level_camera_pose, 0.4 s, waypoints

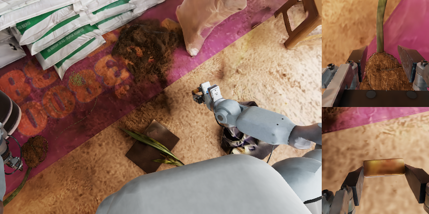R 186 1132 387, -26 79 55, 90 0 43, 53. L -626 1056 7, -11 93 -36, -95 1 31, 42. Camera 1199, 0 97 26, 100 0 0
R547783347474579555590500543053 L344764252489593464405501531042

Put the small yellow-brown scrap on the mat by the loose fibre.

R510784349456579542569500572013 L344764252489593465405501531042
